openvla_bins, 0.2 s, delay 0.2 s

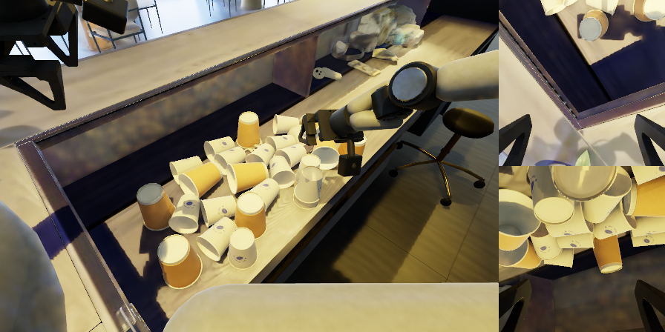R 165 -70 595, -28 18 94, -95 9 -30, 87. L -256 -119 337, -10 55 83, 19 83 -52, 89. Base. Camera 574, 0 -70 -71

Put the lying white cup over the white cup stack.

133 120 134 109 147 132 248 128 128 128 128 128 128 253 128 128 128
